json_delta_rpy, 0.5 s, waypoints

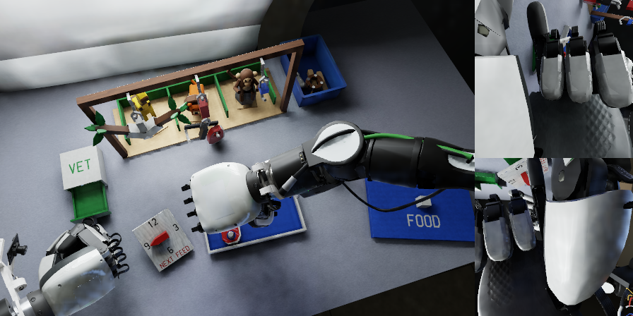R 338 10 64, -26 4 -97, -13 -99 0, 42, tips 22 108 81, 26 43 89, 23 74 8, 41 72 -2, 58 70 -13. L 369 267 50, 49 7 -87, 11 -99 -2, 26, tips 35 -98 69, 36 -51 76, 15 -76 6, 30 -74 -6, 46 -72 -18. Camera 225 27 636, 36 -7 -93, -20 -98 0

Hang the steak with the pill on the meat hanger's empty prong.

{"right": {"position": {"x": -9.1, "y": 7.8, "z": -38.7}, "rotation": {"roll": 0.0, "pitch": 0.0, "yaw": 6.6}, "grip": 0.42, "thumb": {"thumb_x": 0.0, "thumb_y": 0.3, "thumb_z": 0.0}, "index": {"index_x": 0.0, "index_y": -0.1, "index_z": 0.0}}, "left": {"position": {"x": 0.8, "y": -1.3, "z": 0.6}, "rotation": {"roll": -0.2, "pitch": -0.2, "yaw": 0.0}, "grip": 0.32, "thumb": {"thumb_x": 0.0, "thumb_y": 0.1, "thumb_z": 0.0}, "index": {"index_x": 0.0, "index_y": -0.1, "index_z": 0.0}, "ring": {"ring_x": -0.1, "ring_y": 0.0, "ring_z": -0.1}}}
